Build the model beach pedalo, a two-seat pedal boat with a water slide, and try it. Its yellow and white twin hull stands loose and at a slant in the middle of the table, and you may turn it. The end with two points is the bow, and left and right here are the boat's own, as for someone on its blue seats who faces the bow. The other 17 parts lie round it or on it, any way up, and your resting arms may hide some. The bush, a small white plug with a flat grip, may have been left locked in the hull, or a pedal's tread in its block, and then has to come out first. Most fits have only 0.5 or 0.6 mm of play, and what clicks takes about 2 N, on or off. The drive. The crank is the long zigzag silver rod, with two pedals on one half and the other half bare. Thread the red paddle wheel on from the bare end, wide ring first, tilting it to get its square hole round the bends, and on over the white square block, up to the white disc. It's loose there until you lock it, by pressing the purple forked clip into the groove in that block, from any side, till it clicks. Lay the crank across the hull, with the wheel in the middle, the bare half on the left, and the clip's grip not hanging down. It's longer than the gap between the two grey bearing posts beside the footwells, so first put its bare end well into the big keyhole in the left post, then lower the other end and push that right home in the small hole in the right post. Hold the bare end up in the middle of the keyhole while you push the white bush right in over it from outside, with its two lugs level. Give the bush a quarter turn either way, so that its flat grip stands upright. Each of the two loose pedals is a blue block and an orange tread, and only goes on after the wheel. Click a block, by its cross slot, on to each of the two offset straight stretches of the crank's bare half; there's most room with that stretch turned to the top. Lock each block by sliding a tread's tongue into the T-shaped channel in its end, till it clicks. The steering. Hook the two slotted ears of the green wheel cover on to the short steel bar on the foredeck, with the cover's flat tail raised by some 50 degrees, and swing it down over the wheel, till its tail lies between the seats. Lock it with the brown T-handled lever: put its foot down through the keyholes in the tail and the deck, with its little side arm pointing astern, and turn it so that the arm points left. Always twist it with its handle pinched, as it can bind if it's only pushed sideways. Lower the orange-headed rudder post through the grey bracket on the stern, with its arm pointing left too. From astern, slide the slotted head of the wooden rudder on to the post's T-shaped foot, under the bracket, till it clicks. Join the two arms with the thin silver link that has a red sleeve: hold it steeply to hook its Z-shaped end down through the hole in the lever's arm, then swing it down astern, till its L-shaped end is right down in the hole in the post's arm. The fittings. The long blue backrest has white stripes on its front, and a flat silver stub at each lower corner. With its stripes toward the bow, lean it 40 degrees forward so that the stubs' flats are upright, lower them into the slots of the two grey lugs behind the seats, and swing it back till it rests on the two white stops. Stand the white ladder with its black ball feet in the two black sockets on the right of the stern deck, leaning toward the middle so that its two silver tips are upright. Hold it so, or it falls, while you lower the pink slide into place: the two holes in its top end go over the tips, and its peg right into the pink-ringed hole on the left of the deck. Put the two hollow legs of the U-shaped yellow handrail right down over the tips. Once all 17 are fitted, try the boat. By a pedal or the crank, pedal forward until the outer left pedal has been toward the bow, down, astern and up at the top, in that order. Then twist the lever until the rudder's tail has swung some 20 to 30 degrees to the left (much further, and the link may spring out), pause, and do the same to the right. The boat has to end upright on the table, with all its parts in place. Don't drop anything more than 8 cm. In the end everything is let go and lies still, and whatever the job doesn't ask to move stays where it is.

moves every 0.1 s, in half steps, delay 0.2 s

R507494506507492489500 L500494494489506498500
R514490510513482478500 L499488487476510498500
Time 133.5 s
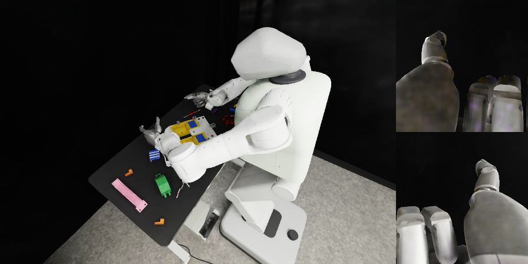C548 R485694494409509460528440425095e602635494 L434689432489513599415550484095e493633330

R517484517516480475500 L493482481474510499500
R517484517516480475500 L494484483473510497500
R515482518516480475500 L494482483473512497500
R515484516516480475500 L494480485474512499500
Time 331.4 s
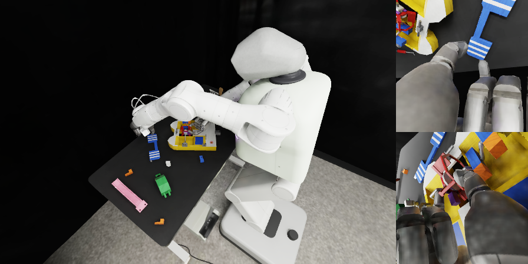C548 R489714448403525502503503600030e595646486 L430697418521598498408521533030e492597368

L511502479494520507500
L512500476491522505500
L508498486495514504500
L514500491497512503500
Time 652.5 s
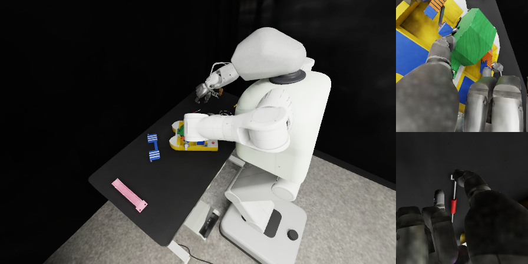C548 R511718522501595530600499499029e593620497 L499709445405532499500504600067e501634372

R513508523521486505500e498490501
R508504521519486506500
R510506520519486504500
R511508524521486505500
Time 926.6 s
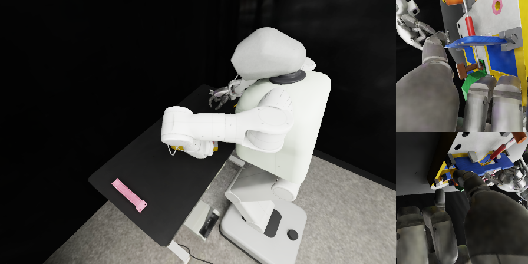C548 R531704489462583458586515452026e619610502 L512711423557552564423561518093e486609347

R506502517497506499500
R506502517500508500500
R509502522500512500500
R510504526499514498500
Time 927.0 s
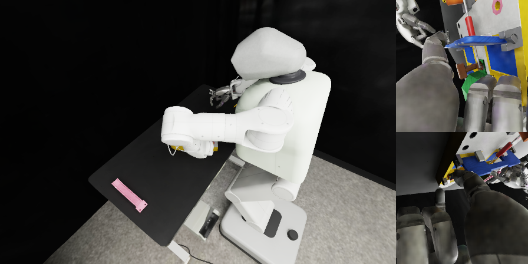C548 R533705494459582461582515445026e621610502 L512711423557552564423561518093e486609347

R508504527497514499500
R508504527498514501500
R509502524500512500500
R508502527499514498500
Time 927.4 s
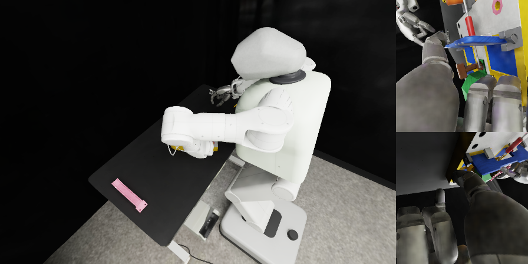C548 R535705499456582464577514437026e623610502 L512711423557552564423561518093e486609347

R508504527497516499500
R508504527497516499500
R508504527500516500500
R506504528500516500500
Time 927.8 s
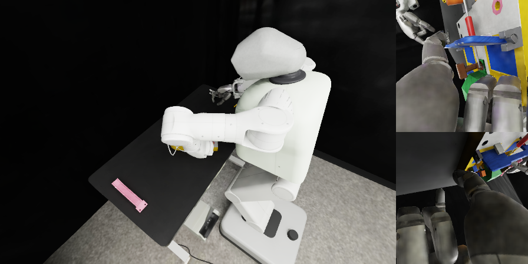C548 R536706505453582468570512429026e625611501 L512711423557552564423561518093e486609347

R506504528497516499500
R506504528497516499500
R508504527499516498500
R508504527499518498500
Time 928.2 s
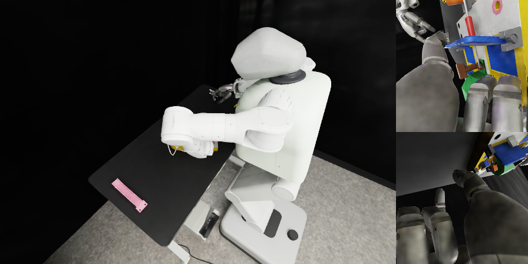C548 R538707510450582473561511421026e626611501 L512711423557552564423561518093e486609347

R504502522498516501500
R504504522498514501500
R506504528499516498500
R506504528499518498500
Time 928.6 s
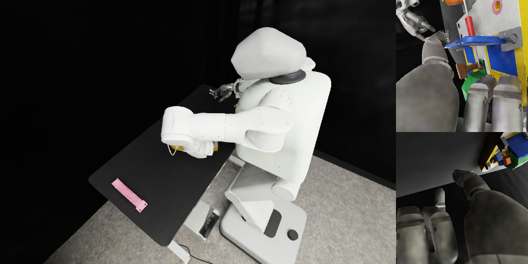C548 R539708515448582478551510415026e626611501 L512711423557552564423561518093e486609347

R506504528498518501500
R506504521498514501500
R506504521499512498500
R505504526499516498500
